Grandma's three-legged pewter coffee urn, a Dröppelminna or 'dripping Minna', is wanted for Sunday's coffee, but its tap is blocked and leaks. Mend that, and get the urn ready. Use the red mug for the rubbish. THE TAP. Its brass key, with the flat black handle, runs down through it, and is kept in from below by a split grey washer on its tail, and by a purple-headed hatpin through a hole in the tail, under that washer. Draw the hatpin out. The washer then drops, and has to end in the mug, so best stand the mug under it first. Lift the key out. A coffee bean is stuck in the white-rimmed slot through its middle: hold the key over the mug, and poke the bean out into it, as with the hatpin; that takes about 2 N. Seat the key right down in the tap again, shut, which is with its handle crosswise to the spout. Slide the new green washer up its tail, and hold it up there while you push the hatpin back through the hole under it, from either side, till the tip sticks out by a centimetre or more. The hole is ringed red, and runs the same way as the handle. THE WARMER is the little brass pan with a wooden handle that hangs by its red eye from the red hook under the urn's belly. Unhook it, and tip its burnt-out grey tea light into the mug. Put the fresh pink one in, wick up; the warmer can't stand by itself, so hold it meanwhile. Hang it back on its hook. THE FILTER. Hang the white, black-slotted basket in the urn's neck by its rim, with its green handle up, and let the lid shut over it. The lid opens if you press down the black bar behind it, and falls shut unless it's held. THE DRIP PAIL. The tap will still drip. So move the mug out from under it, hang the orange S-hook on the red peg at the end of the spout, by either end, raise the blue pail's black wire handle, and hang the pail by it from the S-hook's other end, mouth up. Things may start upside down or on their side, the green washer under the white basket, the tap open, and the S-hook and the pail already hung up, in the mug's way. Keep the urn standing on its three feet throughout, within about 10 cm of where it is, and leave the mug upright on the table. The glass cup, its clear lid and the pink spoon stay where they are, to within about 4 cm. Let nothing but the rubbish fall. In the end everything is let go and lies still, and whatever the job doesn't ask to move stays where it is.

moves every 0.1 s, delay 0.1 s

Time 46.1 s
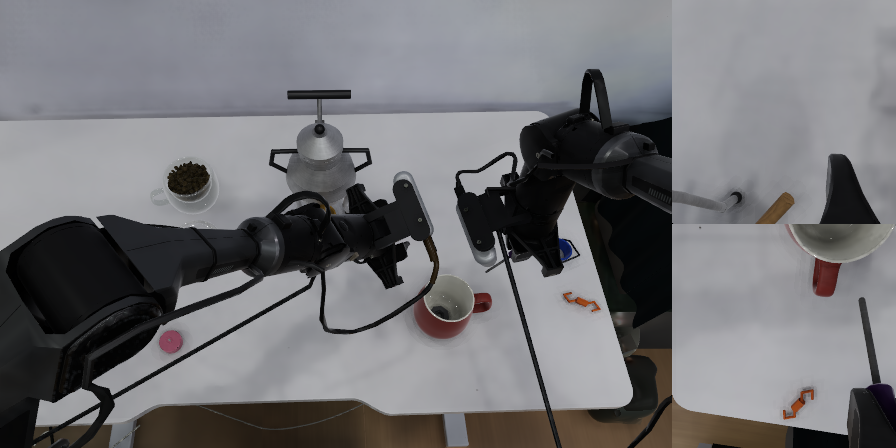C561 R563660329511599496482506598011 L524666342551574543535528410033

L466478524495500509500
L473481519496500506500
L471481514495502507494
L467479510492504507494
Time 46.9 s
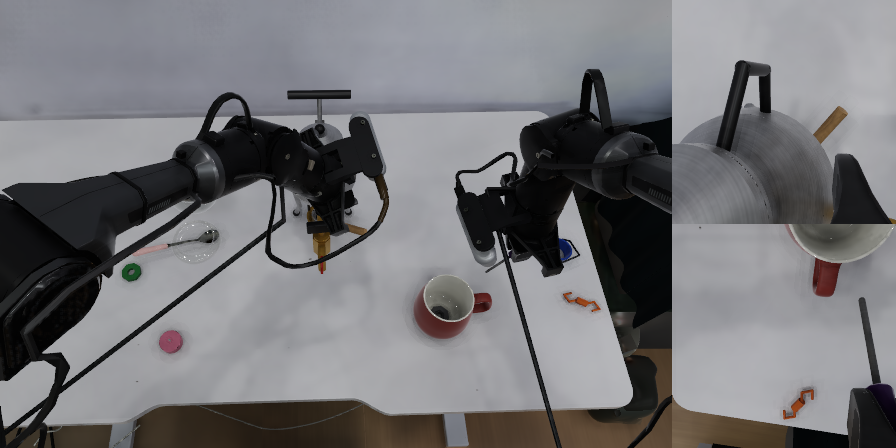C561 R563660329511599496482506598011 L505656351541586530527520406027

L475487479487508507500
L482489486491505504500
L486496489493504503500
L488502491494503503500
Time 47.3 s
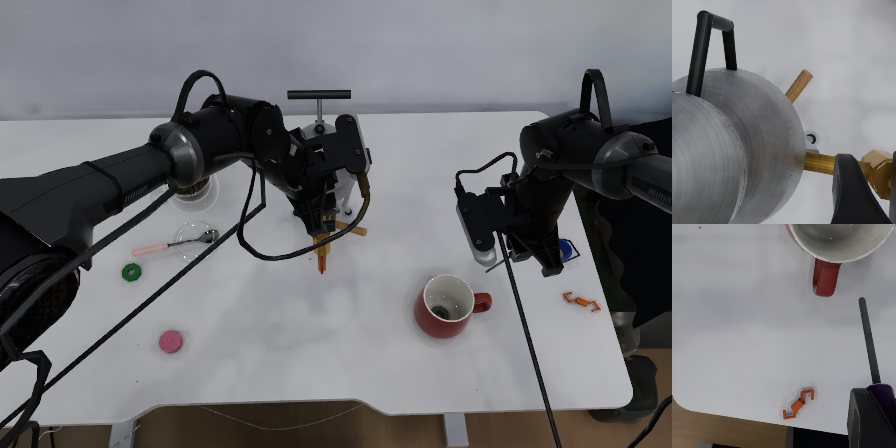C561 R563660329511599496482506598011 L499653346538591517520510403027

L488505490494503503500
L489506491494503503500
L490507491494503503500
L489508491493503503500
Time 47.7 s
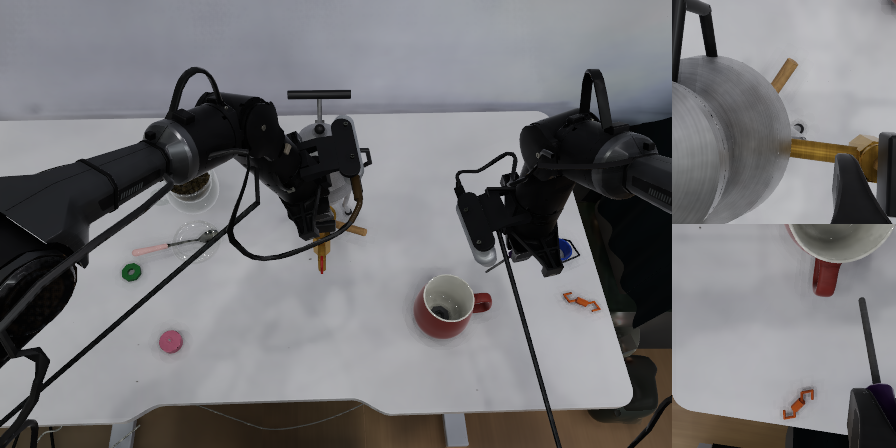C561 R563660329511599496482506598011 L497654344537592513517507402027

L490508491493502503500
L490508491494502503500
L491507493495502503500
L492505495496501502500
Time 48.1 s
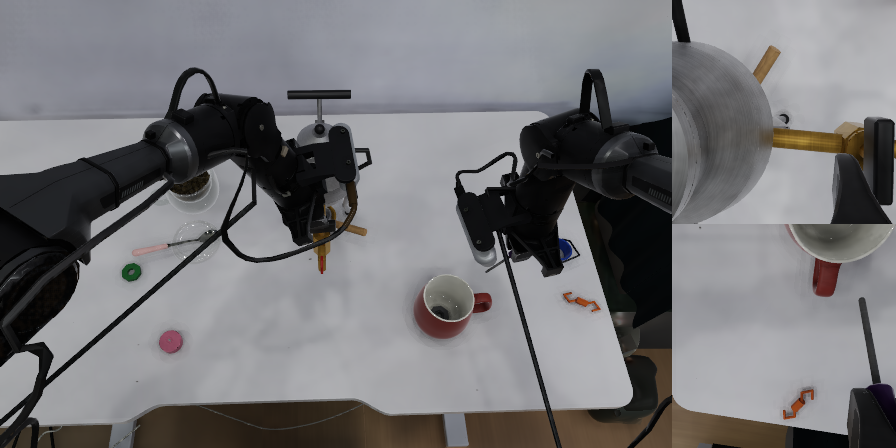C561 R563660329511599496482506598011 L496656342535593508514503401027

L493504495496501502500
L494503496497500501500
L495503496497500501500
L495502497497500501500
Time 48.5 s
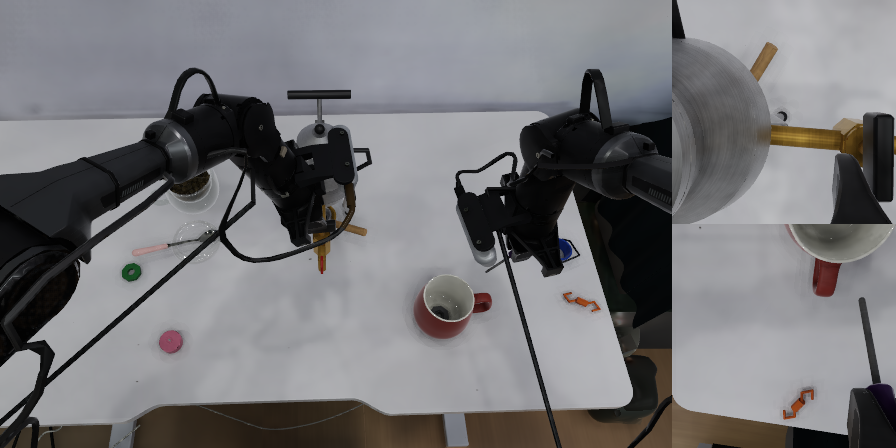C561 R563660329511599496482506598011 L495656342535593507513502401027

L494503496497500501500
L496502497
L497502498
L498501498
hold
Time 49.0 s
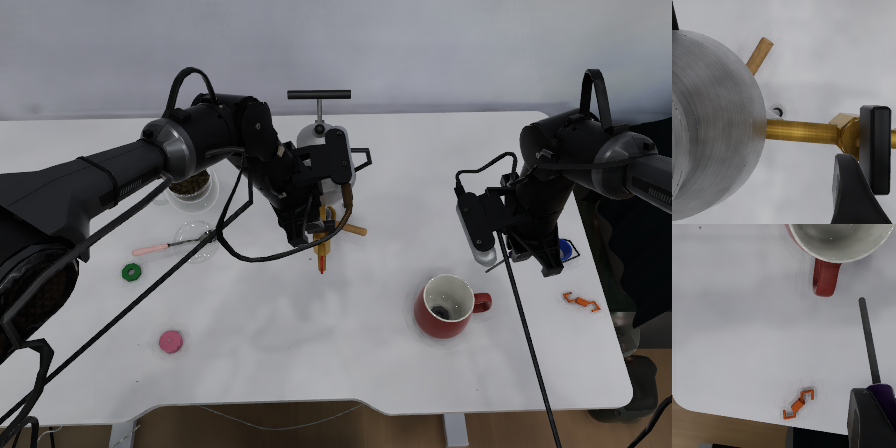C561 R563660329511599496482506598011 L494657341535594505513501401027

hold
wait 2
L503505500
L506511500500502500500
L508516500
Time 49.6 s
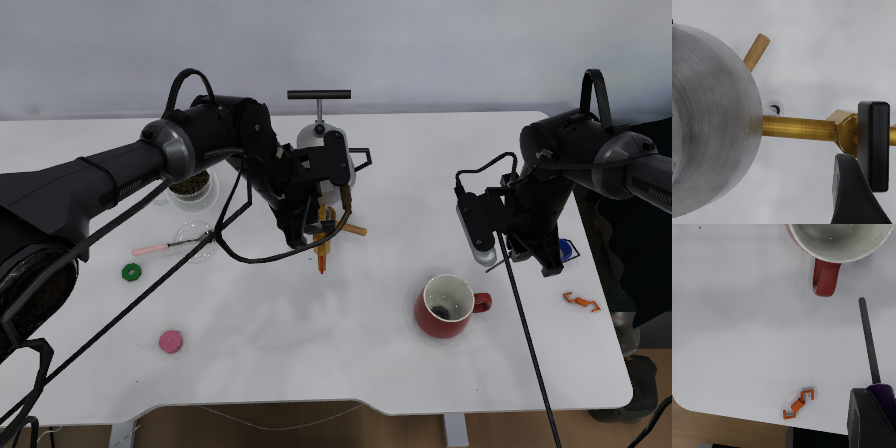C561 R563660329511599496482506598011 L494658341534594504513500401027

L510518500500503501500
L510514501
L510509502
L508502504
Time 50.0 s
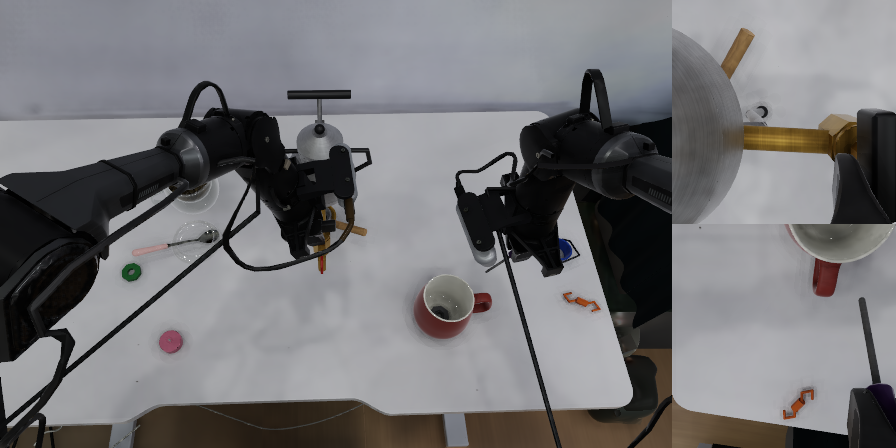C561 R563660329511599496482506598011 L495664339533595501511497401027

L507499505503500498500
L506498504502500499490
L506498504502500499490
L506498504502500499495
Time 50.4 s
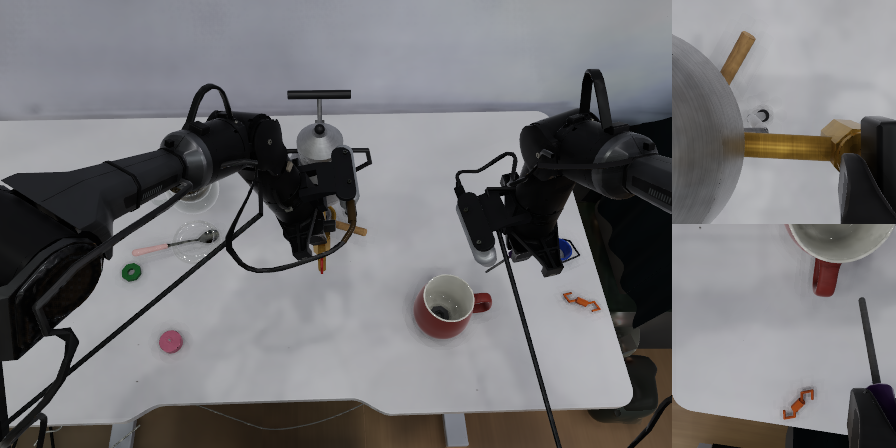C561 R563660329511599496482506598011 L495664340533594501511497401020

L505499503
L505499502
L503499502
L502499502501500500482
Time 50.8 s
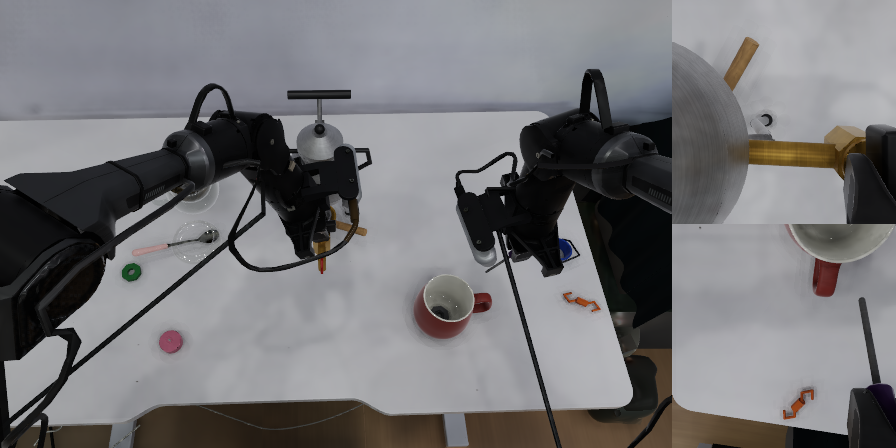C561 R563660329511599496482506598011 L496664340533594502511498401017

L501500501501500500482
L500500498500500500490
L500500498499501500490
L499500498499500500490
L499500498
hold
L500497498
L500493498
L500481499
L500468499
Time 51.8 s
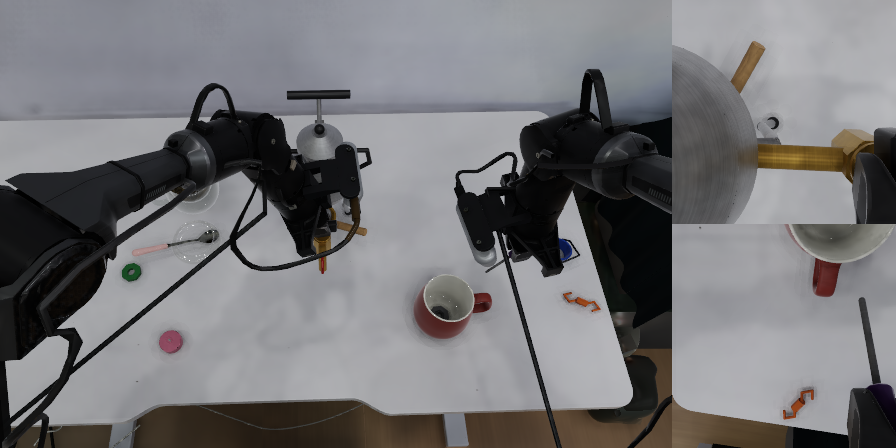C561 R563660329511599496482506598011 L497664341534594503511499401010

L500458499500492499490
L499454499500486499490
L499454500500481499490
L499455501501480500490
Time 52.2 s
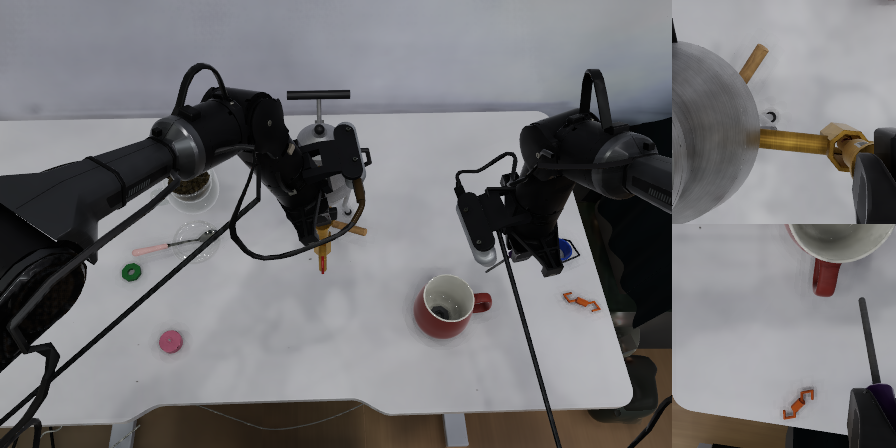C561 R563660329511599496482506598011 L497653340534594505519498402010

L499467503501486500490
L499480503501492500490
L498489503501497499490
L498492504
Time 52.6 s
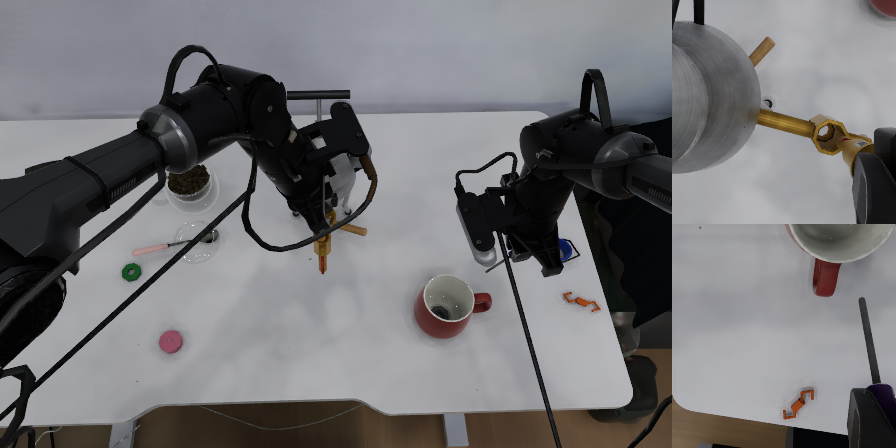C561 R563660329511599496482506598011 L497645340531595508532497405010

L499492505
L499492505
L499493504
L499494504
L499496504
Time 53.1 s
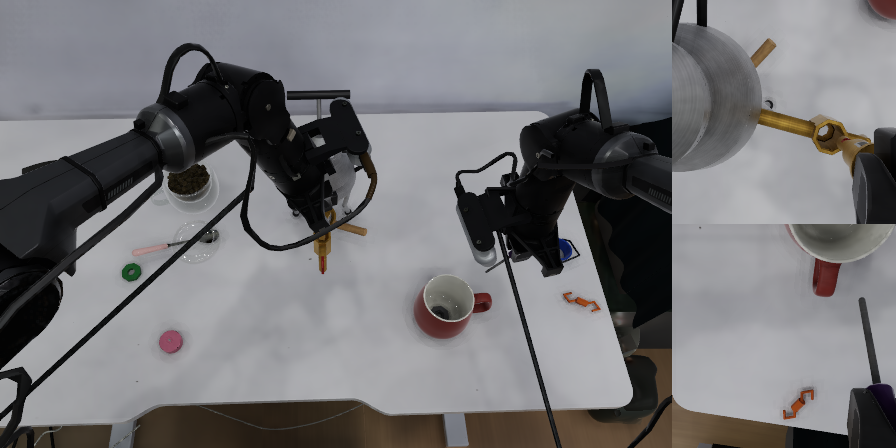C561 R563660329511599496482506598011 L497644340532594509532498405010

L499498503
L499500502
L499500502
hold
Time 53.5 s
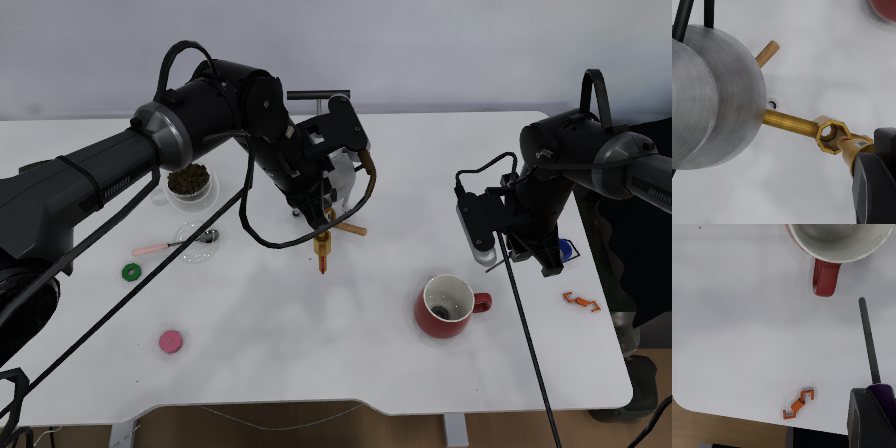C561 R563660329511599496482506598011 L497644340532594510533498406010

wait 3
R500500500503495501490 L514502495504498497490
R500499501506491502490 L528503490508497493490
R500499501508488502490 L538505484510497491490
R500497502509487503490 L542510481510498490490
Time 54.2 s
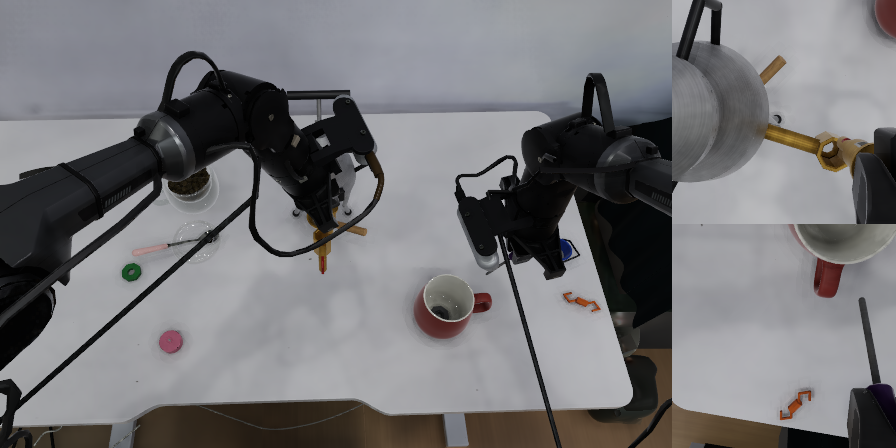C561 R563660329510600499477504597011 L501644340536592516536503407010

R500497502509486503490 L541514481510497489490
R500497502509487503490 L538516483510497489490
R500498501507491502490 L537519483511498488490
R500499501504495501490 L537520483511499487490
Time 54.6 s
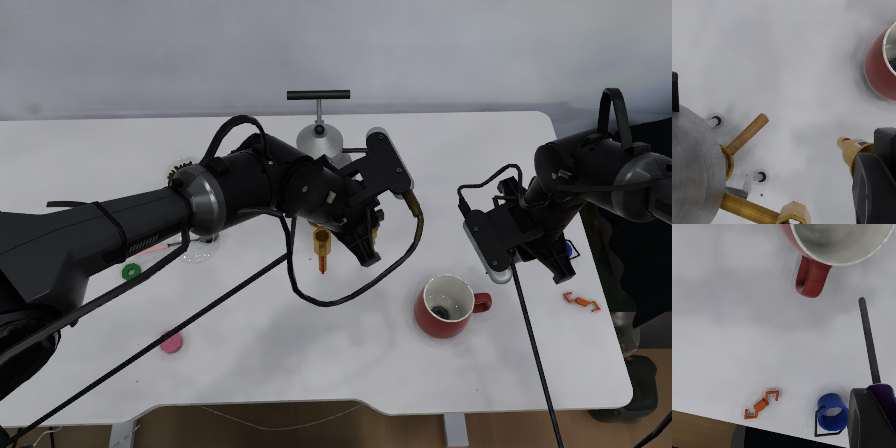C561 R563659329506599508464495593011 L514648335545585528540509409010

R500499501502498500490 L533520485509499489490
L533524485508500487490
L534527485508502485490
L527522487506503487490
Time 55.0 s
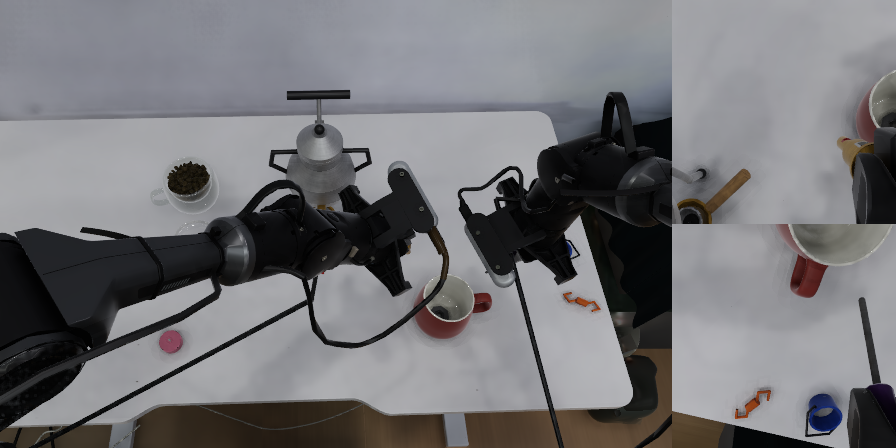C561 R563659329505599510462493592011 L524654331555574538543514411010

L527523487505505485490
L528523488504508482490
L529525487504510479490
L527525487502511478490
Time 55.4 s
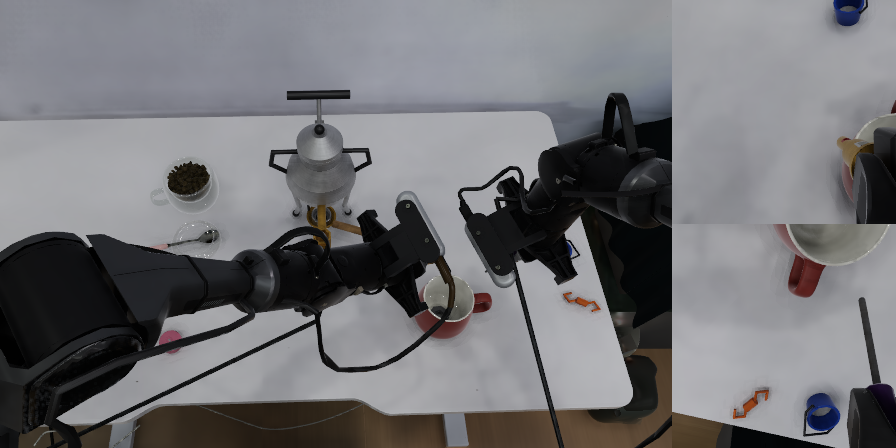C561 R563659329505599511462492592011 L533661329569560541541513410010

L516517491501508485490
L513515493500508485490
L512514495500508485490
L512513495500507486490
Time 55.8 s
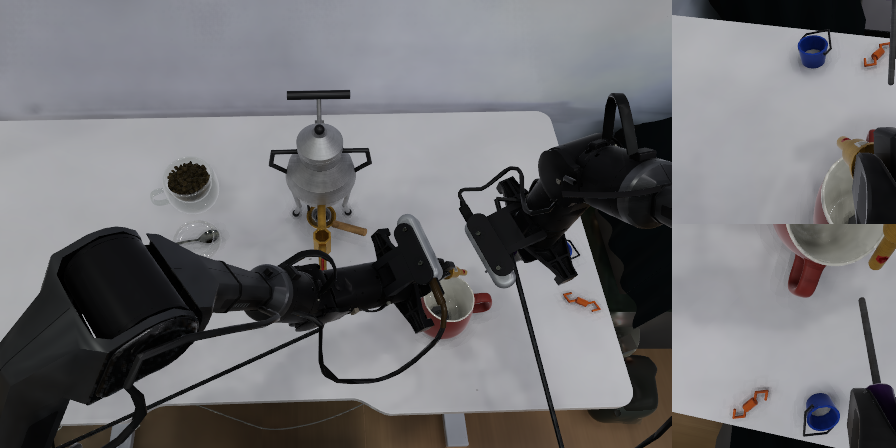C561 R563659329505599511462492592011 L539668326582546535535508407010

R498503499 L510511494501507488490
R496506499 L509508494501506489490
R496507499 L508506495501506489490
R495507499 L507506496500505490490
